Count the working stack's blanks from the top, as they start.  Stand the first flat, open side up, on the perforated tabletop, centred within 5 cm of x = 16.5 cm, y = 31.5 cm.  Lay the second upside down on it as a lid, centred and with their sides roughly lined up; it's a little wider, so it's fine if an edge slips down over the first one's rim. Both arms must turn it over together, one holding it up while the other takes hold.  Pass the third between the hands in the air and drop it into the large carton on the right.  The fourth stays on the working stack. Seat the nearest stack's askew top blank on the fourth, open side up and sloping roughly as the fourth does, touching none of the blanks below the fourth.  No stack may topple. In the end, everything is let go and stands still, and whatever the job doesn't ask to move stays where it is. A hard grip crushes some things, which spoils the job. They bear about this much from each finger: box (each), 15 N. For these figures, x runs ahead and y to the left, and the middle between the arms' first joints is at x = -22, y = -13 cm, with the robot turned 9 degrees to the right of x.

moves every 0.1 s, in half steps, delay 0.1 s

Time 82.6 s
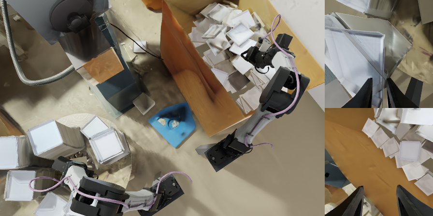C579 R597758361467585541583547470040 L413771211482582446516557581017

L502514500
L502512500
L504512501
L504512499
L504510501500500500489
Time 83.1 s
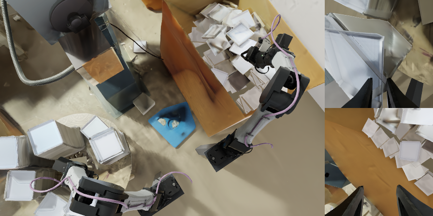C579 R597758361467585541583547470040 L412772210481582446516557581017

L502506500500500500489
hold
hold
hold
hold
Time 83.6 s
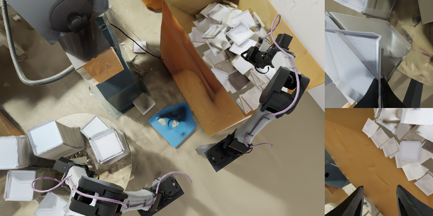C579 R597758361467585541583547470040 L413773210481582446516557581002

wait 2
L502480498
L502460500
L502442500
L496422501
L490432503
L490452503
L496472501
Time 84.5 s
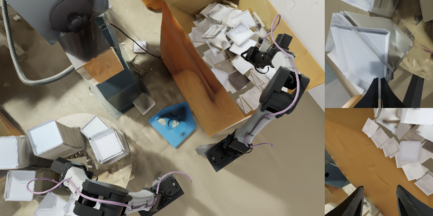C579 R597758361467585541583547470040 L413766210482582446516557581002

L498478500
L494478501
L492478503
L490480503
L492484503
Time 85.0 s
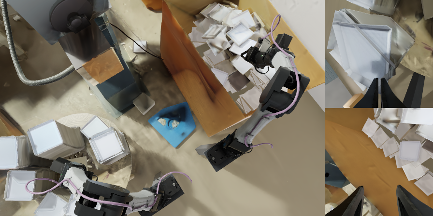C579 R597758361467585541583547470040 L414764210483582445517557580002

L496490501
hold
hold
hold
hold
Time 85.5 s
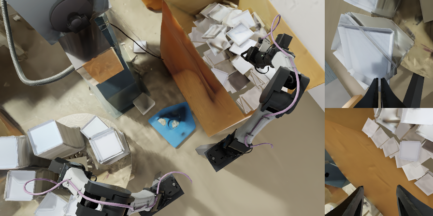C579 R597758361467585541583547470040 L413763210482582446516557581002

L483514508498502500516
L470524514494502497516
L470528514494502497509
L481540507491502493500
L492540503491502493500
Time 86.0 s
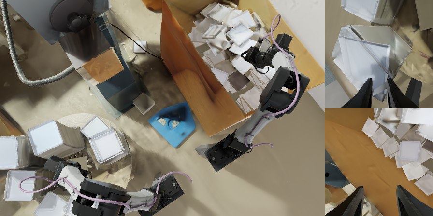C579 R597758361467585541583547470040 L408764212480582446515557581017

L490536503491502495500
L493534495492502497500
L495530491492502497500
L498528488492502499500
L498530486492502499500
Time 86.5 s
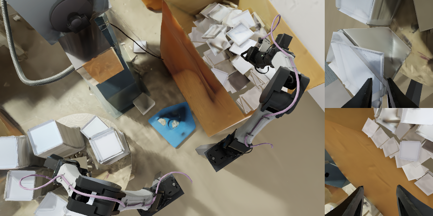C579 R597758361467585541583547470040 L406768213482582445517557580017

L498532484494502499500
L500536482494500497500
L507534481493500495500
L510530483493500495500
L510526487493502495500
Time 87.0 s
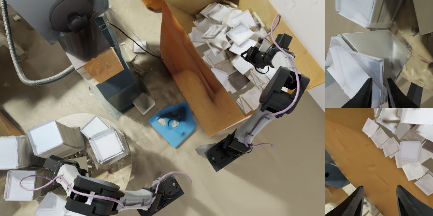C579 R597758361467585541583547470040 L405769212481582446517557580017

L510524489493502495500
L512524488493500495500
L512524488493500495500
L512520489495500495488
L507512493496500497488
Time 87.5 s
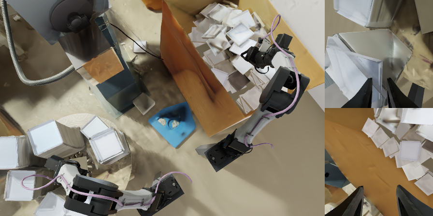C579 R597758361467585541583547470040 L406772211482581444518558579014

L501502496498500500495
hold
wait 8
L500480500
L500460500
L500440500
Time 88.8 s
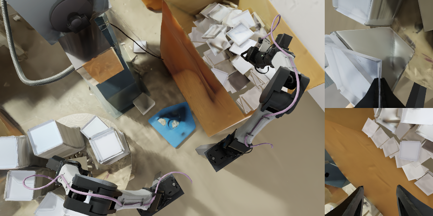C579 R597759361467585541583547470040 L406772211483580443519560578001

L494422503
L491430505503500506500
L492448503503500506500
L498468502
L498476502
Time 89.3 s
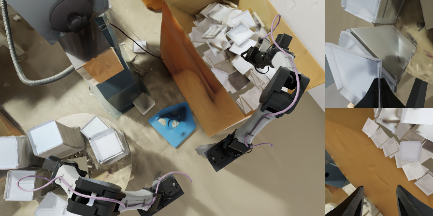C579 R597759361467585541583547470040 L406766211483580443519560578001

L495478503
L494478503
L493478505
L493482505
L494490503
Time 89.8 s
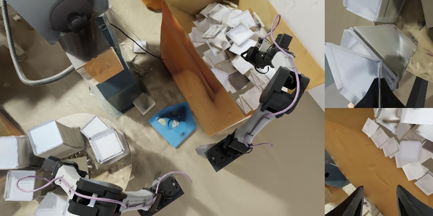C579 R597759361467585541583547470040 L406763210483580443519560578001

hold
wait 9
L517504527502510500500
L531506553504520503500
L546508573506526503500
L549506585507530505500
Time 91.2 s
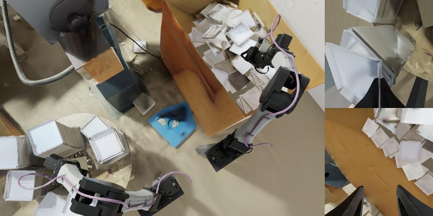C579 R597759361467585541583547470040 L409763214479580444523559577001

L543506585511530508500
L543508581511528508500
L543508581511528506500
L543508583511528506500
L545508581513526506500
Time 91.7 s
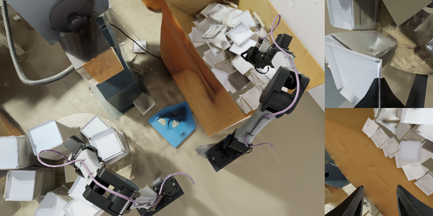C579 R597759361467585541583547470040 L419763230466582453539557572001

L547508581513526506500
L549508582513524506500
L547510581513524506500
L550510580513524506500
L550512578513524506500
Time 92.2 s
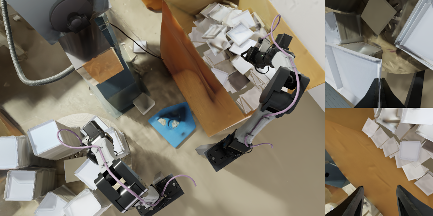C579 R597759361467585541583547470040 L429764246456583466553555565001

L548510579513524506500
L546522577513524506500
L544534575514526504500
L541546570512526504500
L531570555510524501500
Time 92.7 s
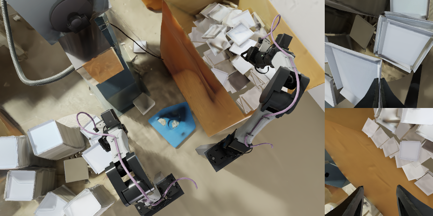C579 R597759361467585541583547470040 L439766262447583481563553556001

L523590541506522501500
L514594530506520501500
L509570525506514501500
L505556523510512501500
L501550522510510501500
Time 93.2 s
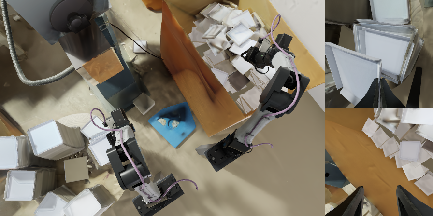C579 R597759361467585541583547470040 L442779267445583488569553550001

L504554513506510501500
L507554507502510498500
L507546505502508498500
L505538505504508499500
L506536503502506498500
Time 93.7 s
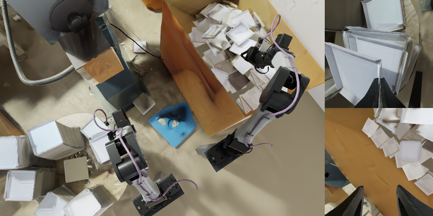C579 R597759361467585541583547470040 L442786269444582493570552548001

L508536499502506498500
L508536497
L508534497
L509528495
L509524495
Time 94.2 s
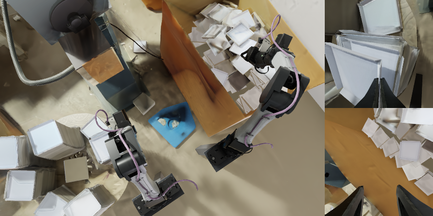C579 R597759361467585541583547470040 L441789270443582495571552547001

L509520495
L509518493
L509518491
L509518491
L509516491
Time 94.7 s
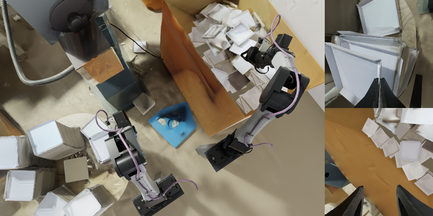C579 R597759361467585541583547470040 L441790270443582496571552547001

L507510495
L502504500
hold
hold
hold
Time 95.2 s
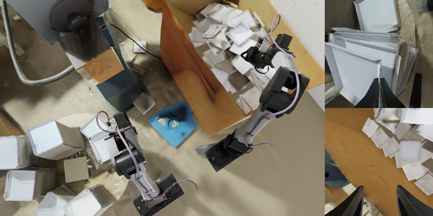C579 R597759361467585541583547470040 L442792269444583496572551547001

hold
L500518502
L497534506
L497540510
L492530517
L491510523506502503500
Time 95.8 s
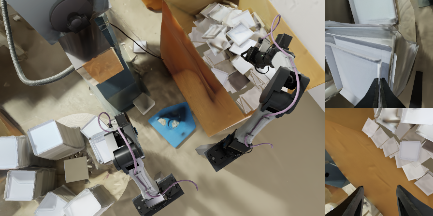C579 R597759361467585541583547470040 L443798268445583493573552545001

L491500523507502505500
L492496517506502503500
L494496513
L495496509
L495496507
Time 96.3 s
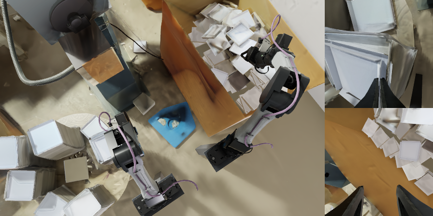C579 R597759361467585541583547470040 L442799269444583495573551545001

L495496507502500502512
L497498506502500502512
L497498504502498502507
hold
hold
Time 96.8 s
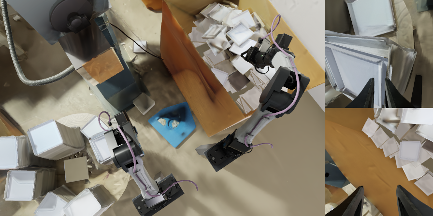C579 R597759361467585541583547470040 L442799270444583496573551546012

hold
L504492499
L508486499
L514472500
L516456498
L520428499500498502528
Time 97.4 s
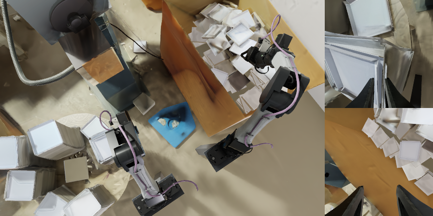C579 R597759361467585541583547470040 L444798271444583496573551545012

L524406499502496502528
L527396496500496502514
L530396486
L521432477494494501500
L512464471492494499500
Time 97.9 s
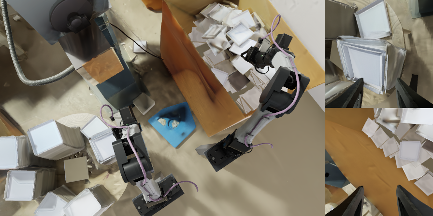C579 R597759361467585541583547470040 L448781275443582501573550546040

L504488470492494499500
L501492478494496501500
L498490484
L498490486
L497490490
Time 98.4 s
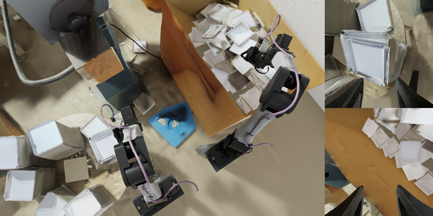C579 R597759361467585541583547470040 L450779273444583497573551545040

L497490494
L496492499
L498496500
hold
hold
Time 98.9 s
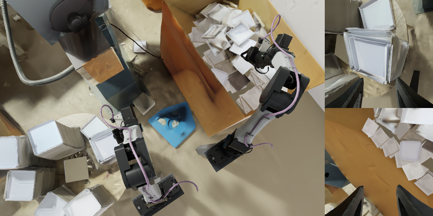C579 R597759361467585541583547470040 L449778272443582496572552545040

hold
hold
hold
hold
hold
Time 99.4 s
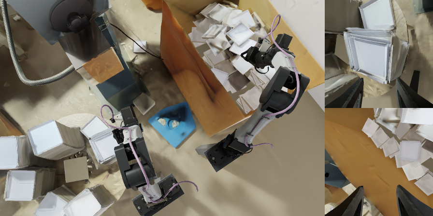C579 R597759361467585541583547470040 L449778272443582496572552546040

hold
hold
hold
hold
hold
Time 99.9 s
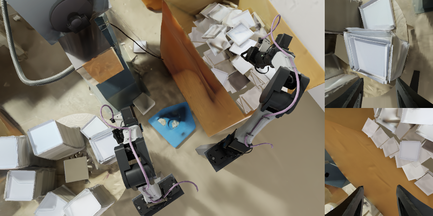C579 R597759361467585541583547470040 L449778272443582496572552546040

done
